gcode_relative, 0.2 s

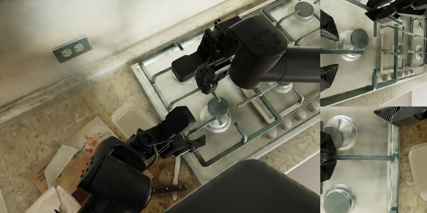R 377 -266 124, -1 5 -100, 100 0 -1, 10. L 271 -178 126, 0 -76 -64, -100 1 0, 45. Camera 149 19 814, 32 -19 -93, -50 -87 0

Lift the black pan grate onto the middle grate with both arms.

T1 G91 G1 X0.5 Y-0.5 Z0.4 A0.0 B0.0 C0.0 S0.0
T2 G91 G1 X-0.2 Y-0.5 Z0.5 A0.0 B0.0 C0.0 S49.8
